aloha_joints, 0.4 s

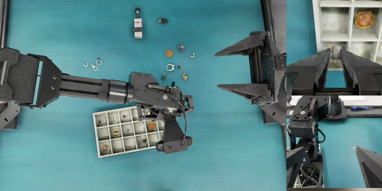R joints -2 -54 71 -1 -12 1, 4 -181 273, 1 100 -9, 100 -1 0, 64. L joints -6 45 -29 0 76 76, -51 -65 37, 0 3 -100, -15 99 3, 11. Camera -152 -8 794, 20 0 -98, -2 -100 0
[-0.097, 0.778, -0.509, -0.001, 1.334, 1.321, 0.18, -0.038, -0.946, 1.235, -0.022, -0.204, 0.022, 1.00]

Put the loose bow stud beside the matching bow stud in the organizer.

[-0.105, 0.773, -0.507, -0.008, 1.325, 1.321, 0.07, -0.038, -0.946, 1.235, -0.022, -0.204, 0.022, 1.00]
